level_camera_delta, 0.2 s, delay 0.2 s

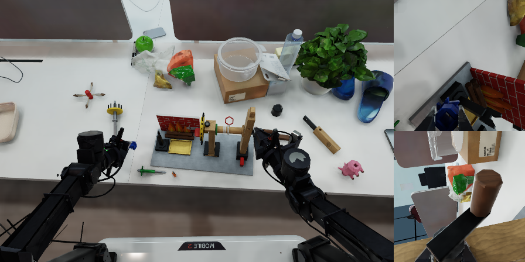R 151 690 365, -38 23 90, -2 97 -25, 22. L -260 751 360, 24 71 66, 40 -69 60, 19. Camera 863, -4 88 48, 100 4 0

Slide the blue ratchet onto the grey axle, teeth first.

R500500500500500500479 L548478513516517466481
